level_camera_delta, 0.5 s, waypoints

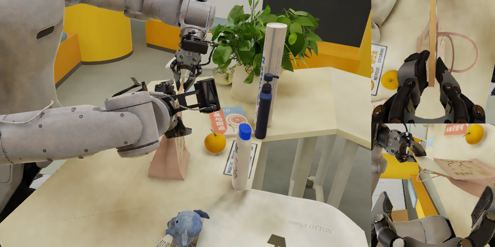R -20 361 680, 28 34 90, 23 89 -40, 121. L -12 394 861, -19 72 -67, -98 -19 8, 8. Camera 656, 0 51 86, 100 0 0

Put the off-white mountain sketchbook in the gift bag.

R500500501500500500500 L496515500501500499492
